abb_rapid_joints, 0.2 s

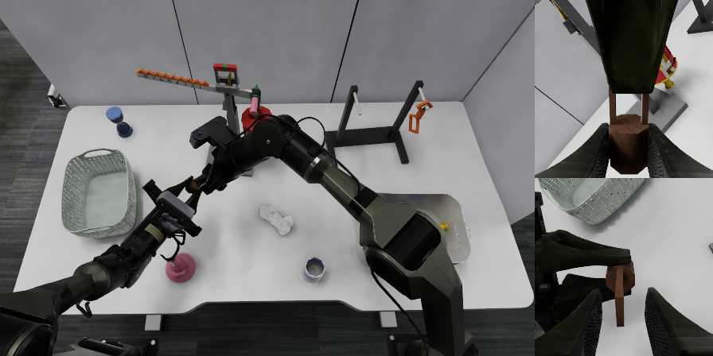R joints 43 124 -116 29 60 -23, 336 134 212, 5 64 -77, 84 -44 -32, 30. L joints -13 84 -18 18 -46 31, 334 170 172, 85 -44 -30, -53 -63 -57, 25. Camera -1 11 857, 46 0 -89, -1 -100 0
T_ROB_R: MoveAbsJ [42.7,124.0,-116.0,28.8,59.7,-22.7], vmax, fine, tool0;
T_ROB_R: g_MoveTo 30.0;
T_ROB_L: MoveAbsJ [-13.4,83.7,-18.1,18.0,-46.4,31.0], vmax, fine, tool0;
T_ROB_L: g_MoveTo 24.7;

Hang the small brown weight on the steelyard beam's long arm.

T_ROB_R: MoveAbsJ [43.3,124.2,-115.7,28.0,58.5,-22.1], vmax, fine, tool0;
T_ROB_R: g_MoveTo 29.7;
T_ROB_L: g_MoveTo 0.0;
